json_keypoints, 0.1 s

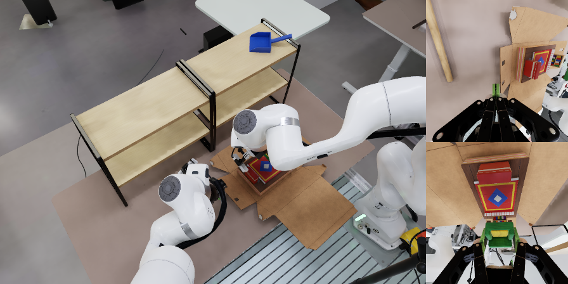R 366 -133 154, 1 -41 -91, 100 1 1, 54. L 358 107 97, 2 -50 -87, 3 -86 50, 0. Camera 9 392 1150, 44 -32 -84, -60 -80 0
{"right": {"points": [364.8, -82.8, 263.6, 329.0, -132.8, 154.0, 403.4, -132.4, 154.8]}, "left": {"points": [355.0, 167.0, 201.0, 357.9, 98.1, 102.2, 357.2, 115.7, 92.0]}}

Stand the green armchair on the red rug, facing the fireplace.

{"right": {"points": [363.4, -78.3, 226.6, 347.0, -133.0, 119.6, 382.2, -132.2, 119.6]}, "left": {"points": [354.9, 166.9, 201.0, 357.9, 98.2, 102.1, 357.3, 115.5, 92.1]}}
